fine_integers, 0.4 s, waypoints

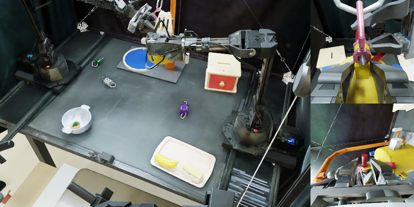R 126 -61 362, 97 10 -21, -21 4 -98, 33. L 125 -28 324, -3 -95 -32, -100 3 -1, 24. Camera -772 -386 948, 62 26 -74, 39 -92 0
12576,-6061,36200,-13708,13099,-9950,3278,12494,-2841,32432,14105,-14742,10270,2369

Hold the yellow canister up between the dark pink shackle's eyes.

4747,-7167,38165,-13084,15005,-9210,4434,12500,-2833,32403,14118,-14747,10262,0
